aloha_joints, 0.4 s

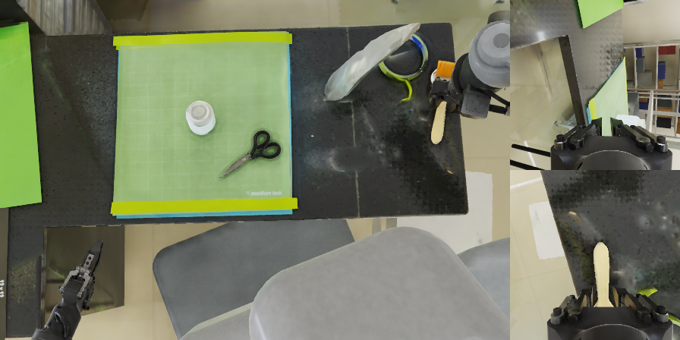R joints 14 -6 -69 114 -23 31 -66, 286 -434 24, -1 0 -100, 56 83 -1, 32. L joints 132 -34 -50 -113 -118 20 25, 275 262 60, 73 -60 -34, 26 -22 94, 15. Camera 120 19 1215, 15 -6 -99, -37 -93 0
[2.308, -0.594, -0.879, -1.980, -2.054, 0.344, 0.438, 0.16, 0.244, -0.111, -1.206, 1.991, -0.397, 0.544, -1.149, 0.36]

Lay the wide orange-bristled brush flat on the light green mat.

[2.308, -0.594, -0.879, -1.980, -2.054, 0.344, 0.438, 0.17, 0.280, -0.143, -1.151, 2.021, -0.326, 0.573, -1.231, 0.16]
